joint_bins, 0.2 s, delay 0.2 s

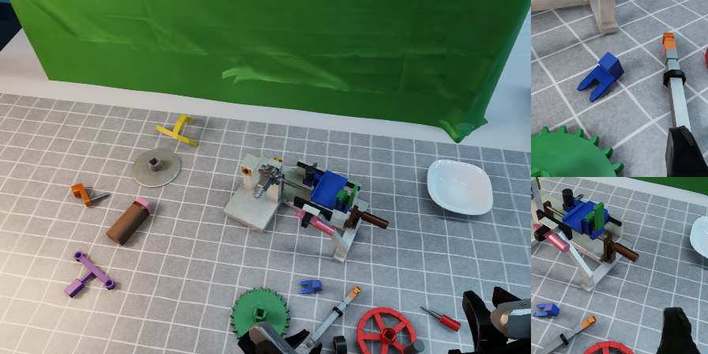R joints 15 44 -40 -2 32 3, 259 -229 239, 84 17 -52, 25 -96 9, 24. L joints -76 107 -36 -53 -49 20, 226 -50 39, 73 -52 -44, -58 -81 -1, 19. Camera 93 -7 661, 57 9 -82, 16 -99 0

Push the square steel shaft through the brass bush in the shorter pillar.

128 128 128 128 128 128 61 136 138 117 137 131 126 48
